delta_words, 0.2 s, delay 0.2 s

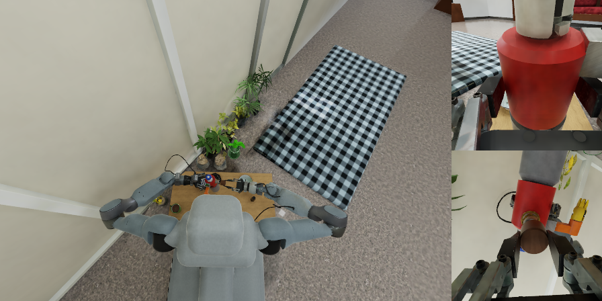R 13 1153 308, -97 15 20, -15 26 -95, 32. L -63 1190 327, 99 11 -1, -1 -2 -100, 68. Camera 1557, 2 91 42, 100 -2 0

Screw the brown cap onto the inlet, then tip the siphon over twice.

R left 6 down 5 away 4 tipaway 0 close 32 L right 0 close 41
